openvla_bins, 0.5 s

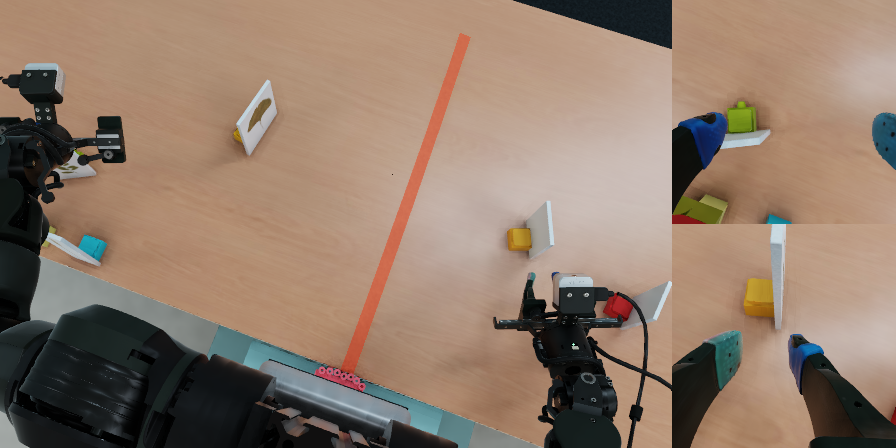R 298 80 858, 2 -68 73, 100 -2 -4, 27. L -363 -133 854, 0 -33 95, 100 -1 0, 92. Camera 915, 0 -28 -96

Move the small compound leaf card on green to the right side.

128 128 128 128 128 128 75 104 143 129 135 123 115 255
